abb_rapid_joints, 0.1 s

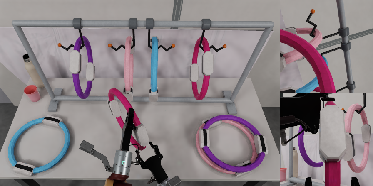R joints 0 36 -53 -105 8 -37 -26, 377 -15 181, 79 49 37, 52 -85 1, 55. L joints 2 12 37 -124 -68 -28 16, 453 32 322, 93 -17 31, -35 -21 91, 23. Camera 1 1 1008, 62 -1 -79, -2 -100 -1
T_ROB_R: MoveAbsJ [0.0,36.3,-53.5,-104.8,7.9,-37.1,-26.3], vmax, fine, tool0;
T_ROB_R: g_MoveTo 55.5;
T_ROB_L: MoveAbsJ [1.6,12.3,37.3,-124.5,-67.8,-27.9,16.2], vmax, fine, tool0;
T_ROB_L: g_MoveTo 22.7;

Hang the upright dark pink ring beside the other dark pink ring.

T_ROB_R: MoveAbsJ [1.8,34.9,-53.4,-104.4,8.8,-35.8,-25.7], vmax, fine, tool0;
T_ROB_R: g_MoveTo 52.3;
T_ROB_L: g_MoveTo 0.0;
